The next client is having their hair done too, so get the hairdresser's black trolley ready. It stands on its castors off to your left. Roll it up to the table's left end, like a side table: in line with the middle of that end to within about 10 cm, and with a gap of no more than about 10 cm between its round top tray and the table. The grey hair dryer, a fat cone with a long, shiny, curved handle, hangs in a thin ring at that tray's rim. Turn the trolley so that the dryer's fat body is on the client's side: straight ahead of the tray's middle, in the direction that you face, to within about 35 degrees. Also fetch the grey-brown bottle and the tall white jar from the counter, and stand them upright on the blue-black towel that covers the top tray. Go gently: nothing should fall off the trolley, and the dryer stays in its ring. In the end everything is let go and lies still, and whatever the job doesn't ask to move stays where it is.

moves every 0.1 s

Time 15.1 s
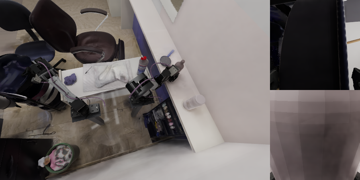C566 R606675373580508560560500420066 L298725363412522457475403503080

L499503507502503499460
L498495506503502502460
L498496506502502502460
L498496506502502502460
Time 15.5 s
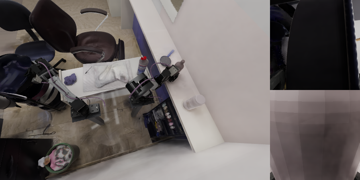C566 R606675373580508560560500420066 L299726363412523457474404503073

L498496506502502502490
L498496506502502501490
L498496505502502501490
L498496505502502502490
L498496505
L498496505
L499496504
L499496504
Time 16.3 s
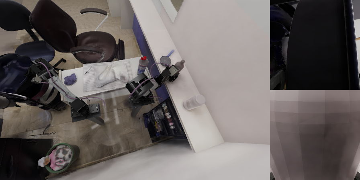C566 R606675373580508560560500420066 L298726364412523458474404504073

L500496503
L500496503
L501496502
L501496502
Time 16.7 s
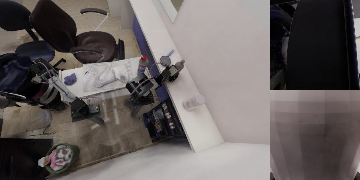C566 R606675373580508560560500420066 L298726364412523459474404504073

L501497502
L501497502
L501497502
L501497502
L501497502
L501497502
L501497502
L501497502
L500497501
L501497502
L500497501
R500487500 L500499499501500500490
R500474500 L499501498500501500490
